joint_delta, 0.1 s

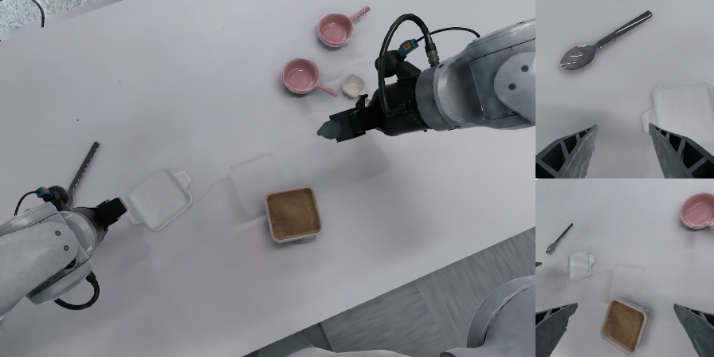R joints 22 11 -35 -131 129 46 -25, 321 -212 230, 34 48 -81, 12 -88 -46, 82. L joints 163 38 -125 -120 -144 -5 45, 366 204 91, 35 2 -94, 18 -98 5, 45. Camera 127 -11 821, 26 -11 -96, -39 -92 0

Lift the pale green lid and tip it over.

R503474506515549508486500 L520559486544429501493499
